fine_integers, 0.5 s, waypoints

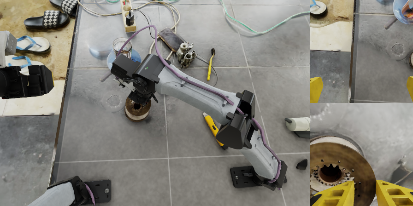R 323 84 77, 22 4 -98, 79 -59 15, 23. L 275 366 306, 48 0 -88, 2 -100 1, 94. Camera 53 90 685, 36 -7 -93, -9 -100 4
32288,8396,7748,27282,13864,3235,2316,27524,36597,30631,30354,326,7794,9433

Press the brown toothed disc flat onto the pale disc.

32270,9457,7405,27239,13960,3544,1720,27516,36589,30642,30348,328,7797,9440
